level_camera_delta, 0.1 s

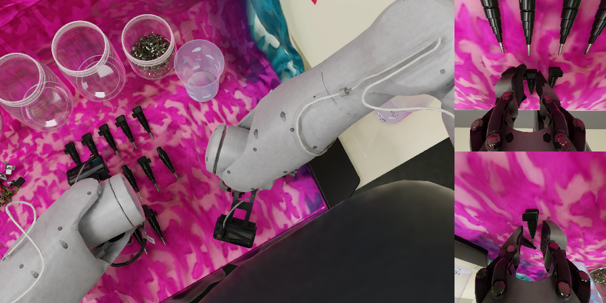R 25 1033 154, 0 100 0, -97 0 25, 27. L -174 1027 70, -1 100 0, 87 1 48, 14. Camera 1050, 0 98 20, 100 0 0

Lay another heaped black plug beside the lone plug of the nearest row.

R499502500500500500485 L503507499500500499486
